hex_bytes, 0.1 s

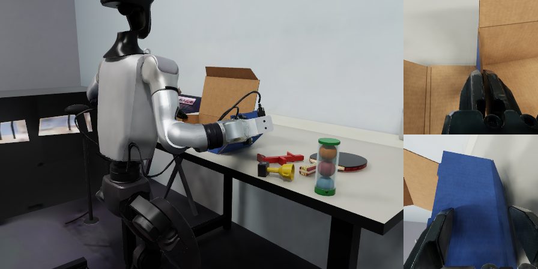R 138 229 1046, 28 18 94, 23 94 -25, 57. L -66 246 1349, 76 48 45, 51 -1 -86, 2. Camera 317, 0 23 97, 100 0 0

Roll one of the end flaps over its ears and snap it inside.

7FD7FF8577E97937EF2688008008008097F0803FFF
